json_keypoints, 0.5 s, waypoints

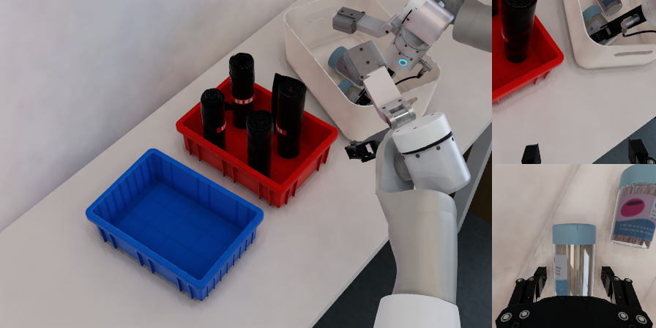R 648 -193 35, 32 3 -95, 10 -100 0, 65. L 486 39 251, 51 -50 -70, -47 -84 27, 66. Camera 161 683 1048, 42 -47 -78, -74 -67 0
{"right": {"points": [608.7, -196.8, 148.1, 643.4, -151.1, 34.5, 651.8, -235.4, 34.7]}, "left": {"points": [425.5, 98.9, 335.0, 466.5, 2.3, 262.7, 506.5, 74.7, 239.7]}}

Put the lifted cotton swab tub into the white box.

{"right": {"points": [582.1, -198.7, 216.0, 643.8, -149.5, 115.8, 652.3, -235.6, 116.1]}, "left": {"points": [425.8, 98.7, 335.5, 466.4, 2.2, 262.7, 506.5, 75.1, 239.7]}}
